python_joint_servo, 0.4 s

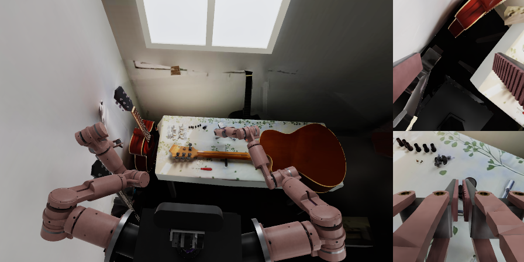R joints -46 93 87 -51 16 56 -11, 635 -104 63, 53 29 -80, 48 -88 -1, 5. L joints -134 -116 66 -128 41 137 -12, 389 435 197, 31 -1 -95, 63 -75 21, 81. Camera -105 -20 1252, 52 3 -85, 6 -100 0
right.servo_j([-0.801, 1.629, 1.511, -0.896, 0.278, 0.975, -0.197])
right.gripper.move(0.005)
left.servo_j([-2.343, -2.017, 1.159, -2.237, 0.718, 2.386, -0.212])
left.gripper.move(0.081)

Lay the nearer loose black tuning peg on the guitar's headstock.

right.servo_j([-0.803, 1.668, 1.438, -1.062, 0.313, 1.127, -0.217])
right.gripper.move(0.001)
